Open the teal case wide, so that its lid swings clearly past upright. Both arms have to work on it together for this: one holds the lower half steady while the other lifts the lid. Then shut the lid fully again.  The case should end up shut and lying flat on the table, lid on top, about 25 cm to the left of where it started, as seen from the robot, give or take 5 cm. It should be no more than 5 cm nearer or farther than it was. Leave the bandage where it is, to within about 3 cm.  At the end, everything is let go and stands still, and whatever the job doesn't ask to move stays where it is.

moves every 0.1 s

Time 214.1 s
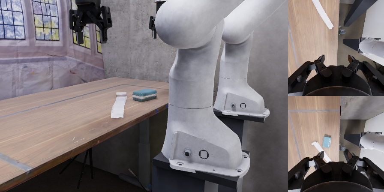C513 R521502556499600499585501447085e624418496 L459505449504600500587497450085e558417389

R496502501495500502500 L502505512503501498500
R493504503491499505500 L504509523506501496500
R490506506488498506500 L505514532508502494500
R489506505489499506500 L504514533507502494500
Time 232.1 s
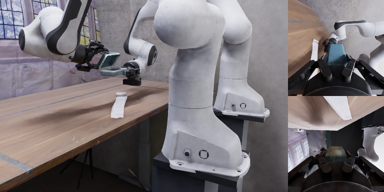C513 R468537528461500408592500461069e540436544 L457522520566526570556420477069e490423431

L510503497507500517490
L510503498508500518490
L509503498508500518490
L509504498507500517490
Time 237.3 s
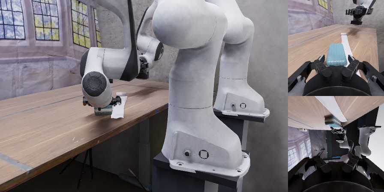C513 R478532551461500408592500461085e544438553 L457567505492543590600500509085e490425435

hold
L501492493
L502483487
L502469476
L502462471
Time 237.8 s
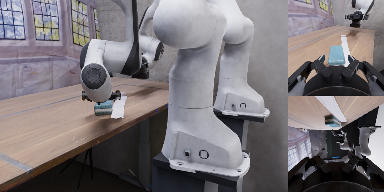C513 R478532551461500408592500461085e544438553 L457558498491543590600501509085e496420429

L503464471
L504469475
L503485487
L501496496
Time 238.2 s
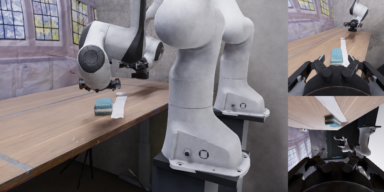C513 R478532551461500408592500461085e544438553 L458548490491542590600500510085e508413419

L501503501
hold
hold
hold
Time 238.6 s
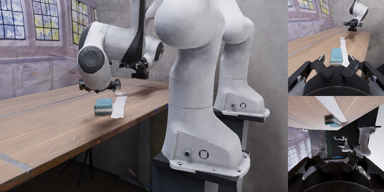C513 R478532551461500408592500461085e544438553 L458548491492543590600500509085e507413419

hold
hold
hold
hold
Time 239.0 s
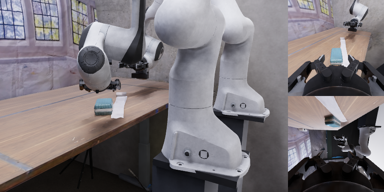C513 R478532551461500408592500461085e544438553 L458548491492543590600500509085e507413419

hold
hold
hold
hold
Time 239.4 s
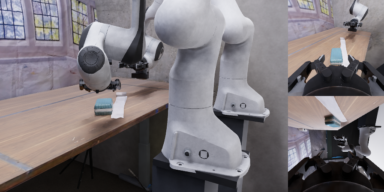C513 R478532551461500408592500461085e544438553 L458548491492543590600500509085e507413419

hold
hold
hold
hold
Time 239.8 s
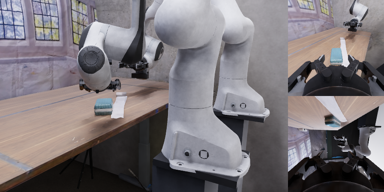C513 R478532551461500408592500461085e544438553 L458548491492543590600500509085e507413419

done
